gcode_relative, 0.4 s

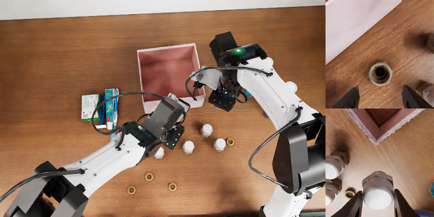R 349 -154 104, -1 -1 -100, 84 -54 0, 31. L 291 -2 72, 41 -29 -86, -58 -81 0, 43. Camera 18 17 894, 37 0 -93, -4 -100 -2

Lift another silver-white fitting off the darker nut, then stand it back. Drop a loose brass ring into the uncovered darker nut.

T1 G91 G1 X0.0 Y0.0 Z0.0 A0.0 B0.0 C0.0 S19.5
T2 G91 G1 X-0.6 Y0.6 Z0.3 A0.0 B0.0 C-0.3 S43.9
